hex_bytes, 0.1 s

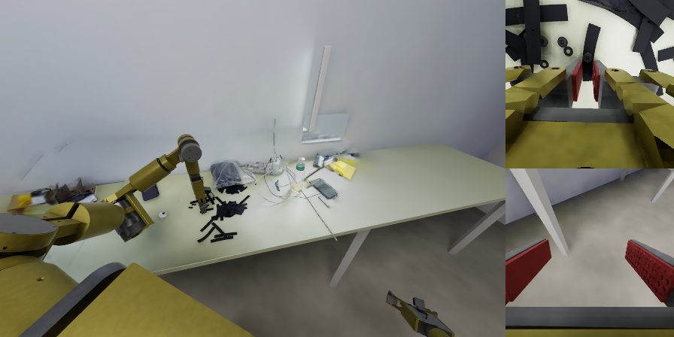R 620 844 286, 32 67 67, 91 -4 -41, 83. L -236 619 567, 1 100 0, 46 0 -89, 13. Base. Head 24 34. Camera 636, 0 56 83, 100 0 0

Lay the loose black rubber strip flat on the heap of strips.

8008008008008008000007F78037DE800800800E26800800800800800
